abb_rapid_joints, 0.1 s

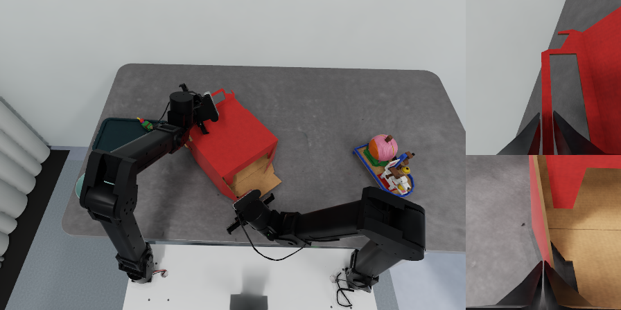R joints 70 94 33 22 26 18, 204 34 39, 63 51 -59, 63 -78 1, 0. L joints -17 100 64 15 0 62, 507 155 178, 89 -26 -38, -45 -35 -82, 9. Camera -137 34 872, 53 2 -85, 3 -100 -1
T_ROB_R: MoveAbsJ [70.0,94.3,33.3,22.0,25.7,17.7], vmax, fine, tool0;
T_ROB_R: g_MoveTo 0.0;
T_ROB_L: MoveAbsJ [-17.0,99.5,64.1,14.9,0.3,62.2], vmax, fine, tool0;
T_ROB_L: g_MoveTo 8.8;

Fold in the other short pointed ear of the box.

T_ROB_R: MoveAbsJ [62.5,93.5,32.8,26.3,21.6,13.0], vmax, fine, tool0;
T_ROB_L: g_MoveTo 0.0;
